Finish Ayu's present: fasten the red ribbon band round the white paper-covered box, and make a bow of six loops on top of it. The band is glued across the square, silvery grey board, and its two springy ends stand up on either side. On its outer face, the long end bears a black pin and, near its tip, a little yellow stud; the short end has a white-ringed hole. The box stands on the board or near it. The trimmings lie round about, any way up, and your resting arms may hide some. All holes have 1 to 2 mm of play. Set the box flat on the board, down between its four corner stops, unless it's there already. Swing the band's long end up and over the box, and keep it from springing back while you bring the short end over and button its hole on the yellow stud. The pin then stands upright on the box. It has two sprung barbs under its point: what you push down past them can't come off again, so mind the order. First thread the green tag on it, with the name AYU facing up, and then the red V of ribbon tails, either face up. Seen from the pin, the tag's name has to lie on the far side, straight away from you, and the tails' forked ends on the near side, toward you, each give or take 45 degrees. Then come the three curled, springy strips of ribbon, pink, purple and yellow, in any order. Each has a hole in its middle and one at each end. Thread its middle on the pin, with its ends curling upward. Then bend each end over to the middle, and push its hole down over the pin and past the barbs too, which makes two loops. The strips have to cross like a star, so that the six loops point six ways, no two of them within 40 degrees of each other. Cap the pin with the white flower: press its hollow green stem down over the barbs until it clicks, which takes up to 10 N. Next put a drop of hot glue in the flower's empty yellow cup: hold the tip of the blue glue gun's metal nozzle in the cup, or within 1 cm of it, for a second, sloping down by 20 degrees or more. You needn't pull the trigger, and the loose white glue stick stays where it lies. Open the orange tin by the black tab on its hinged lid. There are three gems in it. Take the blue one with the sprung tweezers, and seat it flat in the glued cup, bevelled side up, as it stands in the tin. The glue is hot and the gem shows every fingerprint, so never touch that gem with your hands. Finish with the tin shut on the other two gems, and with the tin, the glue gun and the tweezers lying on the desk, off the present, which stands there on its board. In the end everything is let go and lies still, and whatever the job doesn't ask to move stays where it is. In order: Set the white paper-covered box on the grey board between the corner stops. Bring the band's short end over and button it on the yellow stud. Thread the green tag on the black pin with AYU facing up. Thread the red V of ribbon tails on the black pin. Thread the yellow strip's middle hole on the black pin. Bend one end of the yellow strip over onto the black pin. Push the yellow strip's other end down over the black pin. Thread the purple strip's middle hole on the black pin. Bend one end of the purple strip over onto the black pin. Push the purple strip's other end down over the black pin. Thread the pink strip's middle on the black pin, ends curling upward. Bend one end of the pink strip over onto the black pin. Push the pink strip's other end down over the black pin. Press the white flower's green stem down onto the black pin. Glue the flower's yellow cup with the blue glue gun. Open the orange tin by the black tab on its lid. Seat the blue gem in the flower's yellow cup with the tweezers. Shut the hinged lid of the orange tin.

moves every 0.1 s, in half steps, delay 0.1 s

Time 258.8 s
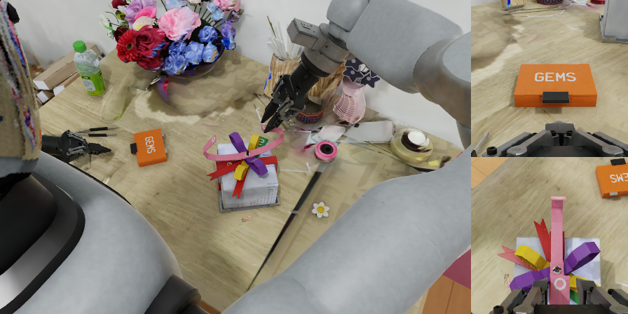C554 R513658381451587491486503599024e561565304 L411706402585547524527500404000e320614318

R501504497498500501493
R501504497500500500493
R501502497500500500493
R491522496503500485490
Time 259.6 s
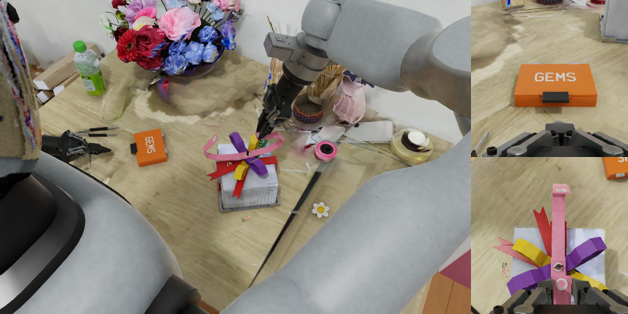C554 R510665380465593494487502599019e559561305 L411706402585547524527500404000e320614318

R488524495502498492490
R491518496502498495490e505518502
R497522499502500492490e510524501
R486520496
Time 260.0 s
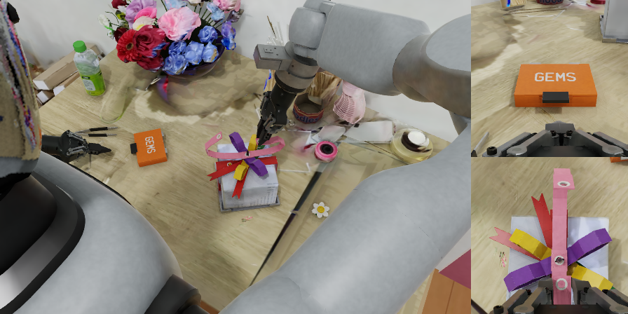C554 R510670379471596495486501599019e558562306 L411706402585547524527500404000e320614318

R487510498
R495510498501500497490
R496512500502500495490
R493514499e505518502
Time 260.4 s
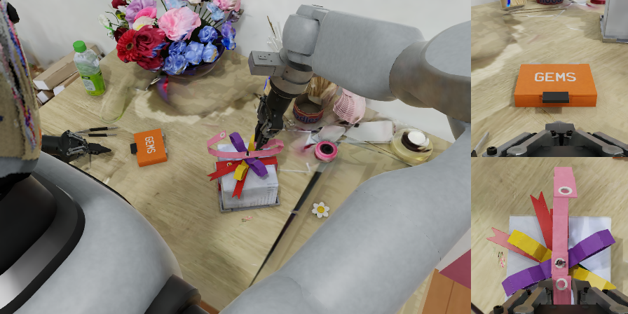C554 R509673379474596496487501599019e559564306 L411706402585547524527500404000e320614318

R495512498501498497490e509522500
R490512499502500499490
R493508499
R496504500
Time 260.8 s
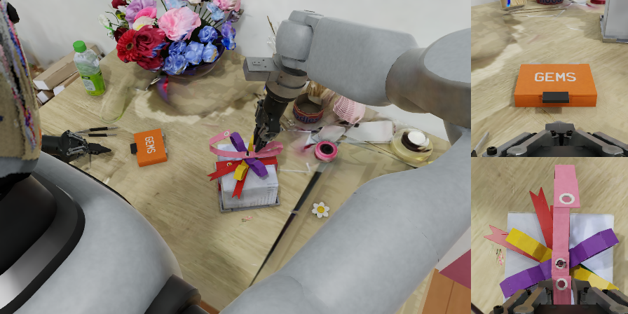C554 R509675379476597496487500599019e560566307 L411706402585547524527500404000e320614318

hold
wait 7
R493498499
R488498500
R490498499
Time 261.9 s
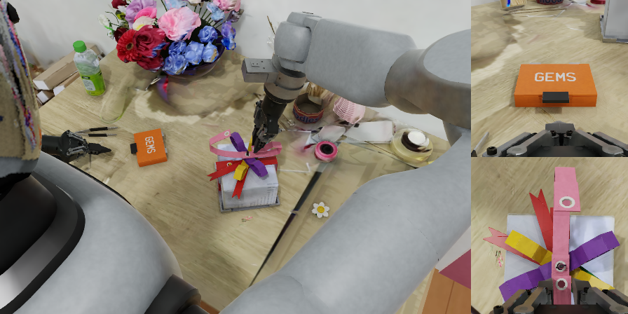C554 R507676379476597497487500599019e560567307 L411706402585547524527500404000e320614318

R488498500
R486496499
R488496500e504516500
R488496500e507518501
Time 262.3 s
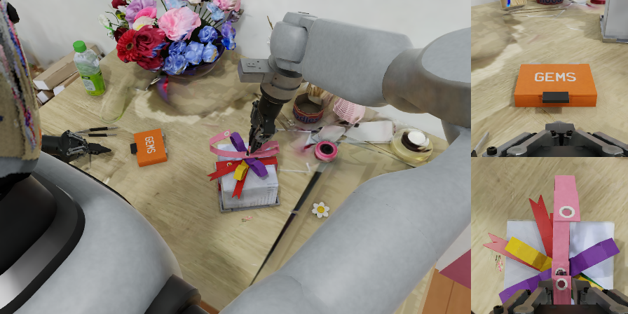C554 R506675379476597497486500599019e559567307 L411706402585547524527500404000e320614318

R486498499
R490498499
R495498498
R496500500
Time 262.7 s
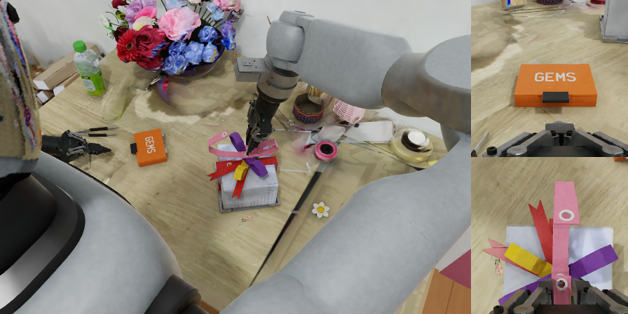C554 R504675379475597497487500599019e560569307 L411706402585547524527500404000e320614318

R497504499
R497508499
R498510501e505520502
R500512500e505524502
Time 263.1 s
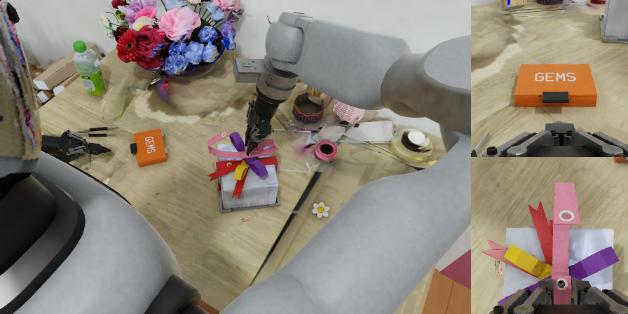C554 R504676379476597497486500599019e560570307 L411706402585547524527500404000e320614318

R497512499
R500512500
R501508502
R503510501
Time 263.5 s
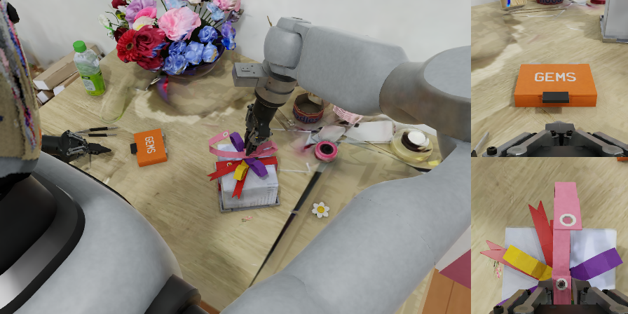C554 R503678378475597497486500599019e561573308 L411706402585547524527500404000e320614318

R503512501
R501514502e504522502
R501516502e505526502
R500514500
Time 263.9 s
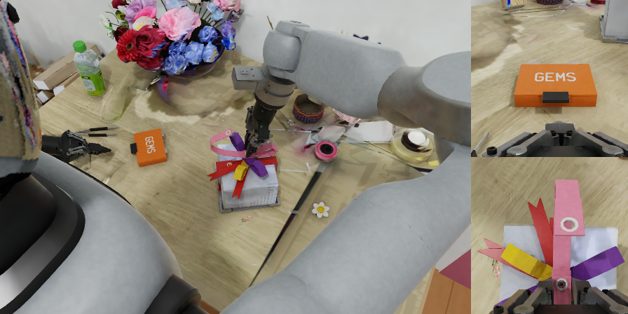C554 R503680379476597497486500599019e561575308 L411706402585547524527500404000e320614318

R500512500
R500508500
R502506499
R503504501
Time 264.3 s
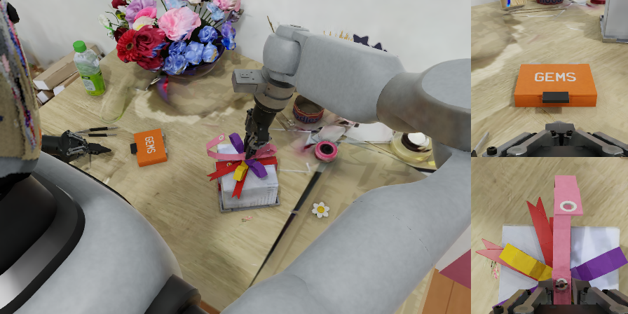C554 R503682378475597497486500599019e562577308 L411706402585547524527500404000e320614318

hold
hold
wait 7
R500500500499498498514
R500500500499498498509
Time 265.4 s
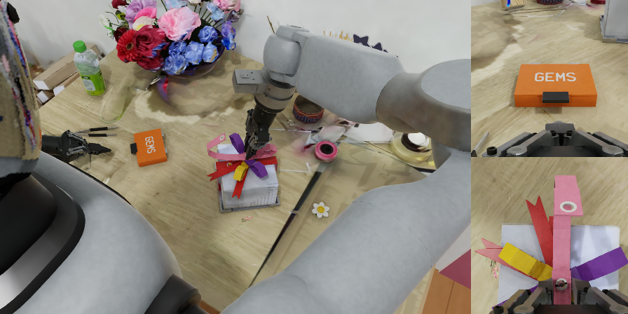C554 R503682379476597496486500599021e562577308 L411706402585547524527500404000e320614318

R500498500500500500507
hold
hold
hold
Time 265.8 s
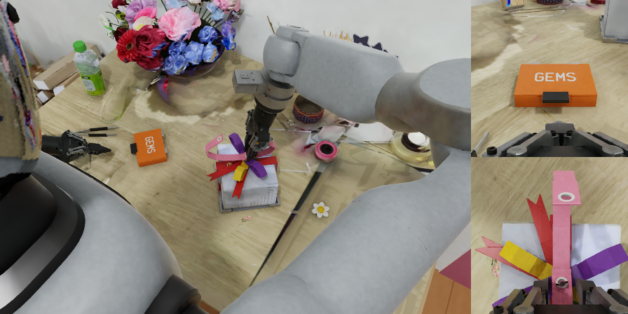C554 R504682378476597496486501599028e561576308 L411706402585547524527500404000e320614318

R500480500
R504464500
R509444504501500506500
R509434504500500512500
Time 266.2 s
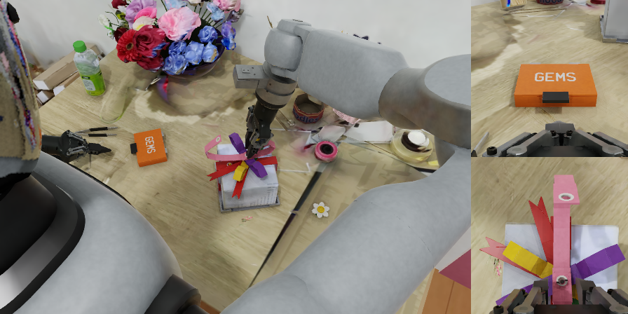C554 R504676378474597496486501599028e563575306 L411706402585547524527500404000e320614318

R510424506499500519500
R508418507498502524500e522500474
R489422504500502509515
R466428501502502495515
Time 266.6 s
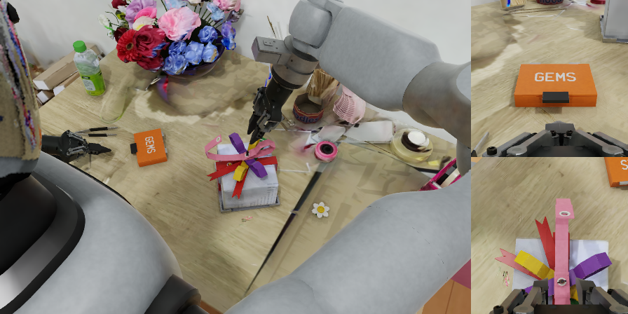C554 R505661379464593495487500599032e564570303 L411706402585547524527500404000e320614318

R432430490503498485530
R421436490503498477522
R444462490504496486515
R478486494502496496500
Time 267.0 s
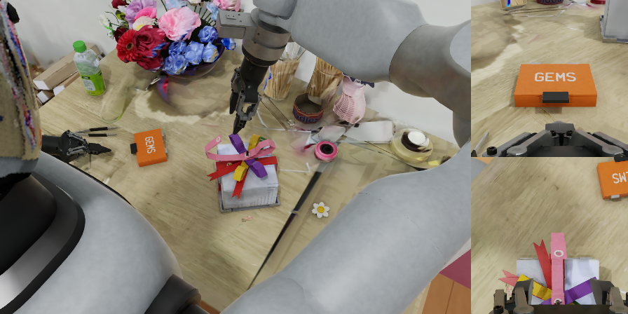C554 R494650377473596496487500599059e560563305 L411706402585547524527500404000e320614318

R503502498
hold
hold
R492526498501500493484
